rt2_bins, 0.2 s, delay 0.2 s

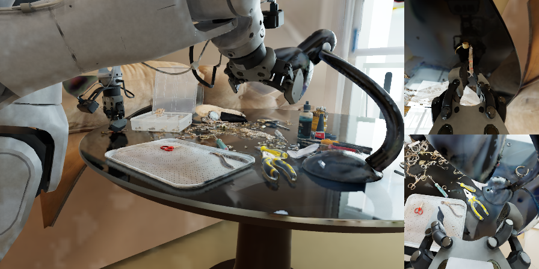R 350 -339 161, 77 23 -59, 28 -96 -2, 121. L 266 237 11, 5 1 -100, -22 97 0, 8. Camera -97 -686 198, 62 76 -21, 78 -63 1

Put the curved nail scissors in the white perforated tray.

0 128 128 128 128 128 128 0 128 132 130 129 129 128 255
